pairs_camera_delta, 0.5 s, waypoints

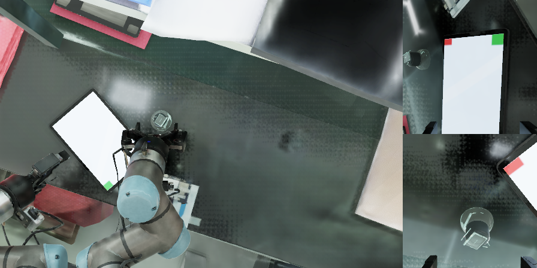R -108 -19 1032, 2 -47 88, -100 -2 2, 88. L -346 73 1032, 46 -42 78, -55 56 62, 88. Camera 1129, 0 -4 -100

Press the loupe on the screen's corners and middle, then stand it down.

R: position x=-1 y=+0 z=-1 rotation rx=+0.1 ry=-0.1 rz=+0.0 | L: position x=+0 y=+0 z=-1 rotation rx=+0.1 ry=+0.1 rz=-0.1
